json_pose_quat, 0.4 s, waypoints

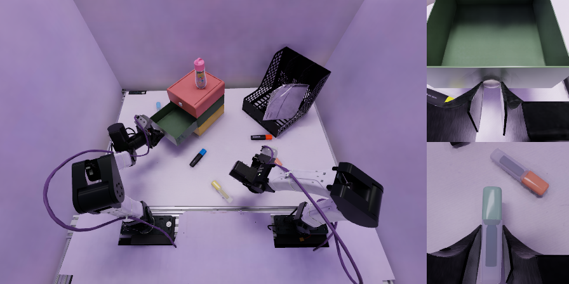R 228 -164 69, 79 -33 -52, -40 -92 -2, 25. L 375 279 122, 74 -63 -23, -65 -76 0, 21. Camera -127 20 854, 52 2 -85, 0 -100 -2
{"right": {"position": [0.228, -0.164, 0.069], "rotation": [0.090, 0.853, -0.184, 0.479], "gripper": 0.025}, "left": {"position": [0.375, 0.279, 0.122], "rotation": [0.214, 0.738, -0.270, 0.581], "gripper": 0.021}}

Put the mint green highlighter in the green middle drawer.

{"right": {"position": [0.220, -0.168, 0.080], "rotation": [0.101, 0.856, -0.184, 0.472], "gripper": 0.000}, "left": {"position": [0.355, 0.295, 0.122], "rotation": [0.213, 0.746, -0.275, 0.568], "gripper": 0.000}}
